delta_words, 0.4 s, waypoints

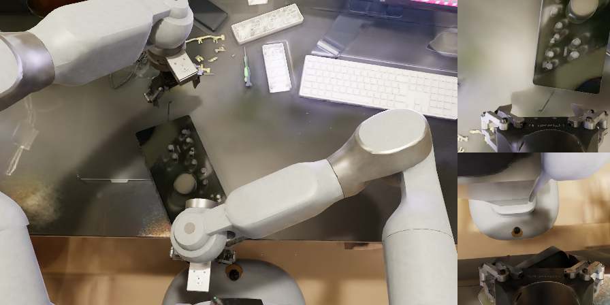R -74 944 20, -7 99 -11, -100 -6 8, 102. L -140 848 405, -5 100 -3, -85 -6 -53, 102. Camera 962, -1 96 29, 100 1 0

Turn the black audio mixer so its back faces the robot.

R right 28 up 5 away 14 tipaway 2 ccw 1 tipright 2 L tipaway 0
